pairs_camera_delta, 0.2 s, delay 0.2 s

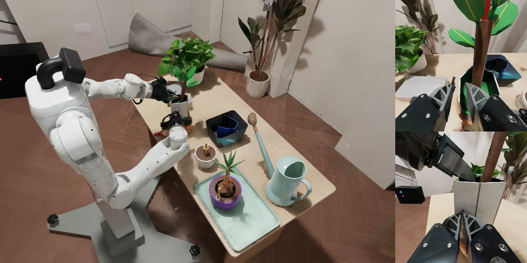R -115 -83 1325, -17 -55 82, 99 -12 12, 0. L -114 -178 1330, 73 7 68, 48 65 -59, 20. Camera 1082, 0 -67 -74

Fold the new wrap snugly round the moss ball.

R: position x=+0 y=+0 z=+0 rotation rx=+0.0 ry=+0.0 rz=-0.1 | L: position x=-2 y=+11 z=-11 rotation rx=+0.1 ry=+0.0 rz=+0.0 grip=-1
